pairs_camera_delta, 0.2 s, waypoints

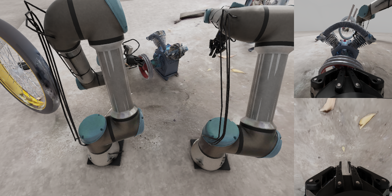R 459 -301 1110, -23 76 61, 47 63 -62, 25. L -9 -238 1040, 77 -10 64, 56 59 -58, 0. Camera 754, -3 -68 -73

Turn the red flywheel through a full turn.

R: position x=+0 y=+1 z=+0 rotation rx=+0.0 ry=-0.1 rz=+0.1 grip=+1 | L: position x=+4 y=+6 z=-6 rotation rx=-0.3 ry=-0.7 rz=+0.3 grip=+1
